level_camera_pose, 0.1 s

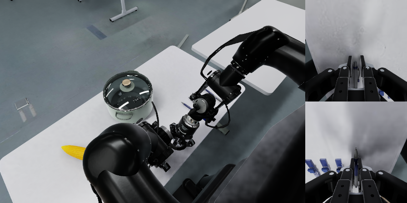R 105 707 244, -29 92 -26, 66 0 -75, 8. L 16 710 169, 0 100 0, -65 -1 76, 19. Camera 725, 0 83 56, 100 0 0
R526677311471592474566500425008 L504677292500600500435499576019

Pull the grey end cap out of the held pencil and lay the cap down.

R526677311471592474566500425000 L504677292500600500435500576000
